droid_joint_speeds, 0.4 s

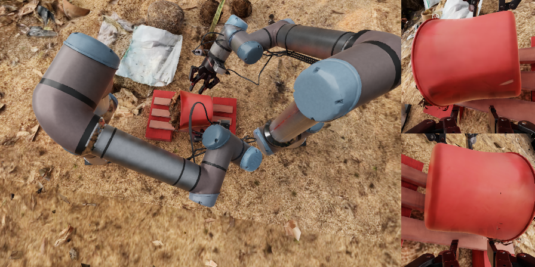R joints 111 -90 130 -111 -46 16, 198 -22 109, -46 56 -69, 17 82 55, 42. L joints -26 -67 94 -73 -75 -297, 5 -13 108, 52 51 -69, 10 -83 -55, 42. Camera -243 -12 978, 27 -2 -96, -9 -100 -1

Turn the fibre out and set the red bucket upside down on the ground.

[-0.06, 0.05, 0.07, 0.13, 0.16, -0.37, 0.53, 0.02, 0.13, -0.11, 0.17, 0.02, 0.11, 0.52]
